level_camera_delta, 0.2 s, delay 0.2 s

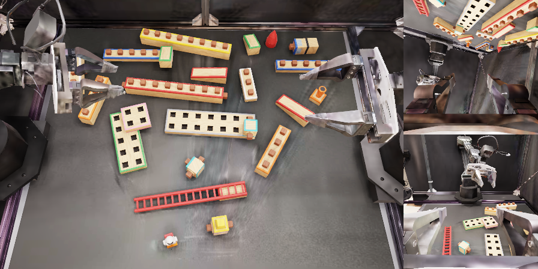R 170 429 260, -100 5 2, 2 0 100, 68. L -161 502 342, 89 40 21, -31 20 93, 54. Camera 729, 0 91 41, 100 0 0

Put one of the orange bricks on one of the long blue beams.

R500500500 L493529535492478519499
